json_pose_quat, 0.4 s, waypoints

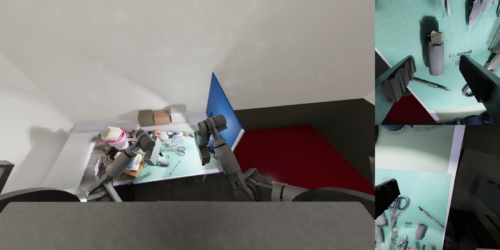R 425 -90 153, 2 -7 -100, -98 -22 0, 96. L 448 184 59, -3 -20 -98, 99 -11 0, 55. Base. Camera 62 -1 898, 64 0 -77, 0 -100 0
{"right": {"position": [0.425, -0.090, 0.153], "rotation": [0.023, 0.780, -0.625, 0.028], "gripper": 0.096}, "left": {"position": [0.448, 0.184, 0.059], "rotation": [0.068, 0.742, 0.663, -0.079], "gripper": 0.055}, "base": [0.000, 0.000, 0.000]}

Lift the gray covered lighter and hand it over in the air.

{"left": {"position": [0.449, 0.183, 0.030], "rotation": [0.187, 0.717, 0.640, -0.205], "gripper": 0.056}}
